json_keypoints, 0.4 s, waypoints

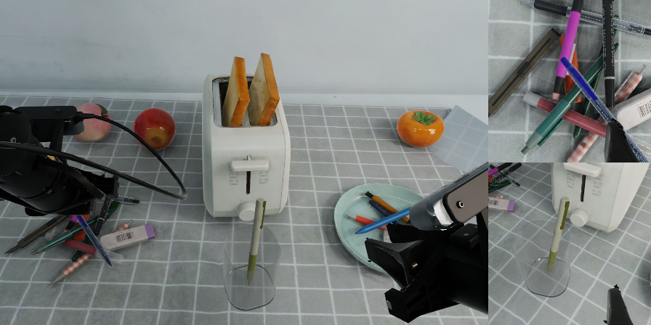R 263 -129 193, 71 44 -55, 54 -84 1, 27. L 386 236 110, 43 -3 -90, 0 -100 4, 26. Camera 16 29 525, 74 -3 -67, -1 -100 3
{"right": {"points": [177.7, -182.2, 259.6, 250.0, -109.3, 193.2, 275.2, -148.9, 193.8]}, "left": {"points": [333.9, 239.7, 217.7, 385.9, 212.9, 110.5, 385.7, 258.7, 108.7]}}

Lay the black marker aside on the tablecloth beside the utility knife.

{"right": {"points": [175.2, -182.7, 261.0, 248.0, -109.7, 195.0, 273.7, -150.3, 195.9]}, "left": {"points": [433.0, 217.6, 215.9, 457.7, 195.9, 98.3, 457.4, 241.4, 98.7]}}
